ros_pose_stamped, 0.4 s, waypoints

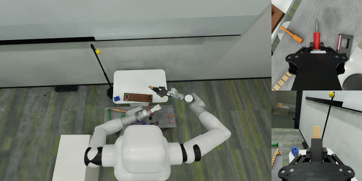R 466 -156 313, 41 90 -13, 90 -39 19, 24. L 303 -107 81, 18 -31 -93, -87 -50 0, 16. Camera 37 14 1368, 38 0 -93, -4 -100 -2
right_pose: {position: {x: 0.4663, y: -0.1560, z: 0.3129}, orientation: {x: -0.590, y: -0.465, z: -0.588, w: 0.301}}
right_gripper: {position: 0.0239}
left_pose: {position: {x: 0.3030, y: -0.1075, z: 0.0808}, orientation: {x: 0.851, y: -0.493, z: 0.158, w: 0.089}}
left_gripper: {position: 0.0165}

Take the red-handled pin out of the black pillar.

right_pose: {position: {x: 0.4662, y: -0.1561, z: 0.3127}, orientation: {x: -0.590, y: -0.464, z: -0.588, w: 0.301}}
right_gripper: {position: 0.0000}
left_pose: {position: {x: 0.3006, y: -0.1082, z: 0.0643}, orientation: {x: 0.849, y: -0.497, z: 0.159, w: 0.082}}
left_gripper: {position: 0.0000}
